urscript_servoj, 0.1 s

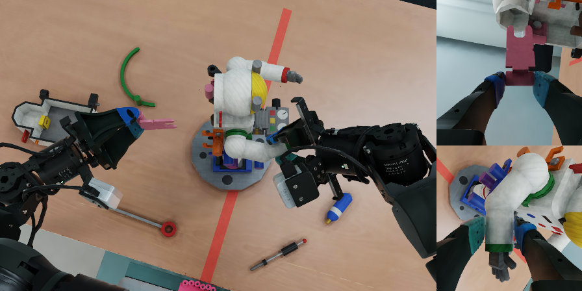R joints 59 53 -71 94 -30 43 36, 295 -62 236, 9 69 -72, 51 59 63, 26. L joints 26 -42 -1 99 41 18 -40, 269 150 264, 73 -68 7, -4 -15 -99, 25. Camera 60 -38 912, 30 9 -95, 28 -96 0
servoj([1.0286, 0.9188, -1.2411, 1.6390, -0.5320, 0.7435, 0.6343]) # right
rq_move(185) # right
servoj([0.4512, -0.7371, -0.0211, 1.7234, 0.7118, 0.3183, -0.7065]) # left
rq_move(189) # left

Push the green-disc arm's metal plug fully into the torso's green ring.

rq_move(255) # right
servoj([0.2761, -0.6939, 0.1149, 1.6185, 0.8869, 0.3224, -0.6582]) # left
rq_move(255) # left
